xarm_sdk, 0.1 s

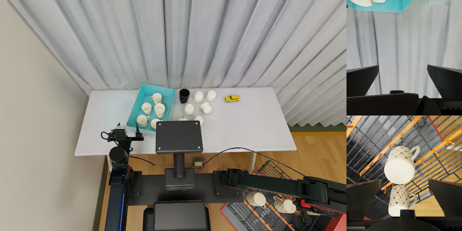R -111 -647 -20, -1 -17 -99, 100 -2 0, 84. L 245 249 269, 100 1 -8, -1 100 0, 84. Camera -84 23 993, 47 0 -88, 0 -100 0
right.set_servo_cartesian([-110.8, -647.0, -19.6, -179.8, 9.7, 88.8])
right.set_gripper_position(850)
left.set_servo_cartesian([245.2, 248.9, 269.4, -177.5, 85.6, -177.0])
left.set_gripper_position(850)

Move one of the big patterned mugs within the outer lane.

right.set_servo_cartesian([-110.1, -647.4, -21.9, -180.1, 9.6, 88.7])
